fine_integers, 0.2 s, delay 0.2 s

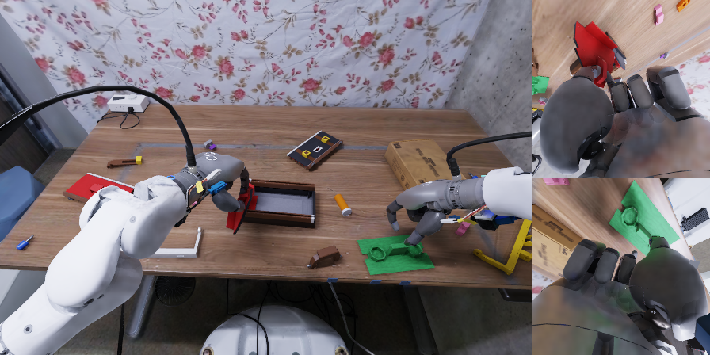R 369 -284 78, -21 -2 -98, -97 -11 22, 34, tips -41 -139 236, -40 -183 237, -13 -139 139, 5 -143 129, 24 -149 124. L 405 78 157, 12 -18 -98, 99 5 12, 8, tips -49 159 220, -51 175 221, -25 148 130, -6 153 123, 13 163 111. Camera 39 18 617, 69 2 -73, 1 -100 -1
36947,-28351,7798,22175,-19850,-2235,3375,-4101,-13942,23601,-4044,-18261,23655,-1280,-13851,13916,489,-14350,12930,2404,-14893,12396,40516,7842,15734,20230,21112,-655,800,-4938,15915,21957,-5065,17452,22112,-2481,14761,12998,-586,15256,12251,1258,16302,11105

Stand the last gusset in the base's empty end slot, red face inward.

36939,-28346,7789,22168,-19855,-2253,3655,-4098,-13949,23599,-4033,-18231,23647,-1280,-13851,13916,488,-14352,12928,2403,-14893,12395,43329,3245,15770,19588,20230,-1738,0,-4955,15888,21974,-5070,17463,22116,-2481,14762,12998,-586,15256,12251,1258,16302,11105
